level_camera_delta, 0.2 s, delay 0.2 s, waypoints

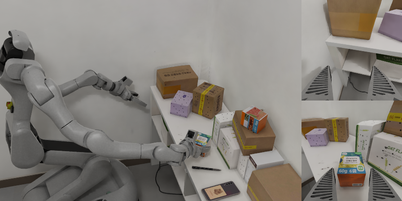R 248 1211 1369, 42 51 75, 87 0 -49, 102. L -63 1287 1887, 70 63 34, 44 0 -90, 119. Base. Camera 1275, 0 56 83, 100 0 0

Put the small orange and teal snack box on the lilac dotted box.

R500499500501501500484 L500499500500500500500 B500500499
